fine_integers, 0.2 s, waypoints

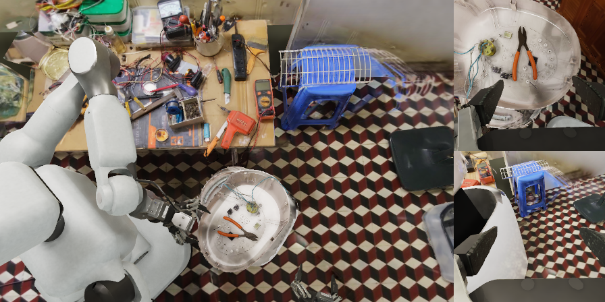R 416 -568 280, 71 41 -56, 48 -88 -4, 100. L 248 -237 338, 28 -59 -76, -90 -44 1, 85. Camera 305 -283 1290, 16 17 -97, 73 -68 0
41574,-56834,28005,-24935,-6151,-13005,10040,24809,-23748,33793,22415,-13971,8228,8462

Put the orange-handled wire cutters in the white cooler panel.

done
